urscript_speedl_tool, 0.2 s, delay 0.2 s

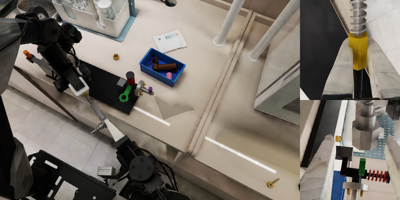R -120 601 168, -62 15 77, -12 -99 9, 48. L -222 614 290, 21 95 -21, -78 4 -63, 17. Camera 695, 0 92 39, 100 0 0

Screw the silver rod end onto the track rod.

speedl(in_tool([-0.003, 0.000, 0.017, 0.00, 0.00, 0.00]), a=5) # right
rq_move(241) # right
speedl(in_tool([0.000, 0.000, 0.000, 0.00, 0.00, 0.00]), a=5) # left
rq_move(255) # left
